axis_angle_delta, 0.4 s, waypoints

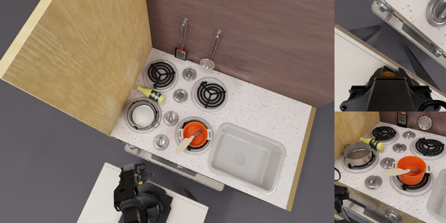R 72 58 58, -7 -6 -100, 61 -80 0, 29. Camera 144 -15 772, 23 11 -97, 40 -91 -1

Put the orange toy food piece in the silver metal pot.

position: 0.1 0.0 0.2; rotation: 0.63 -0.77 -0.10 0.5; gripper: 1.0
